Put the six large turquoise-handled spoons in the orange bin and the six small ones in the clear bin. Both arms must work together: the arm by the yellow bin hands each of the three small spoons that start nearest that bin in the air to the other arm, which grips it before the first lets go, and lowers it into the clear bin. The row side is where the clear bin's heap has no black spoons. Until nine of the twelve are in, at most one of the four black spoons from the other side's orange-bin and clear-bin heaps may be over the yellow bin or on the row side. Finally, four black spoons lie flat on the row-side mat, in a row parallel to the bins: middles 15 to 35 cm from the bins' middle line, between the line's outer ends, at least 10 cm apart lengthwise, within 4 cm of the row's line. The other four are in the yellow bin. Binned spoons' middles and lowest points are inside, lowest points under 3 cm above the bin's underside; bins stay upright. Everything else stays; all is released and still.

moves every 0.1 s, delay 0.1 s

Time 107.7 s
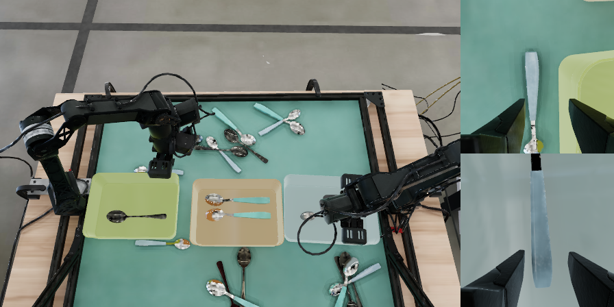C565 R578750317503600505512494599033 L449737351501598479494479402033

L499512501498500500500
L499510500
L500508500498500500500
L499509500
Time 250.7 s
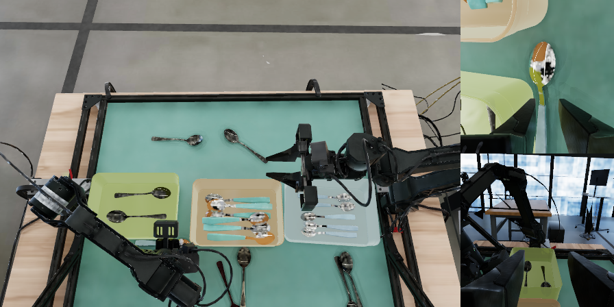C565 R515677325400501501501501600033 L454742293500591543496543410017

L500506504500500502500
L500506503
L500507503499500502500
L500504502
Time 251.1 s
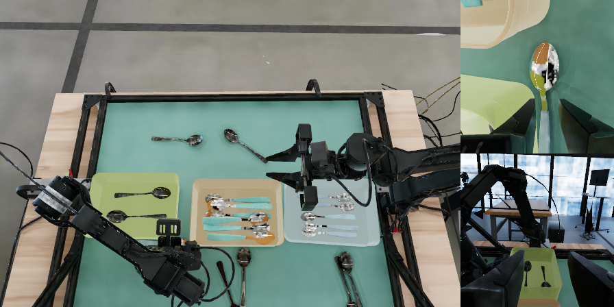C565 R515677325400501501501501600033 L454745294498591542496542409017

L499504502
L500504502500501502500
L500504502
L500503502
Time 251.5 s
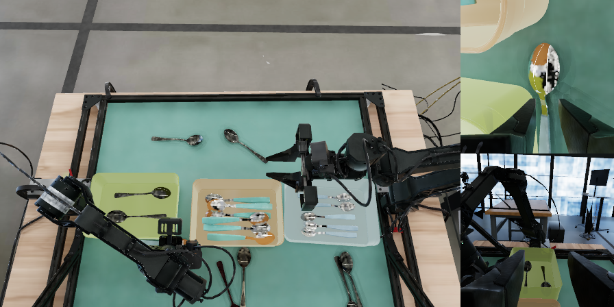C565 R515677325400501501501501600033 L454746295496591542494542409017

L500503501
L500504501
L500504502
L500504502
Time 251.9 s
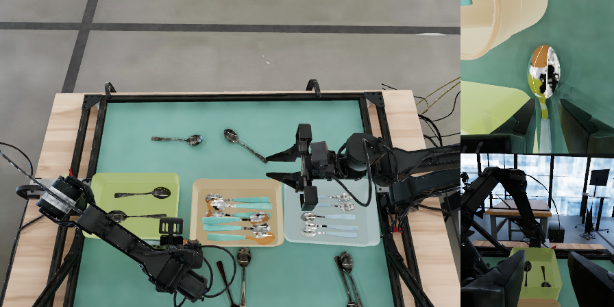C565 R515677325400501501501501600033 L454748296496591542494541409017

L500503502
L500504502
L500504501
L500503501
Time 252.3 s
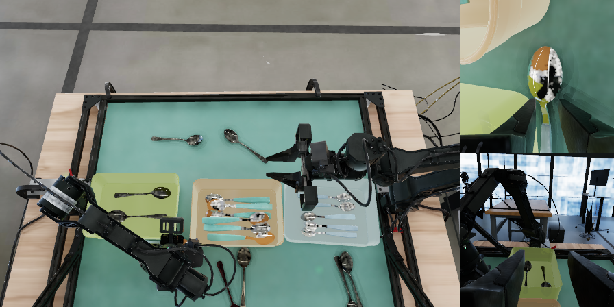C565 R515677325400501501501501600033 L454749296496591542494541409017

L500503502
L500504502
L499504502
L499503501
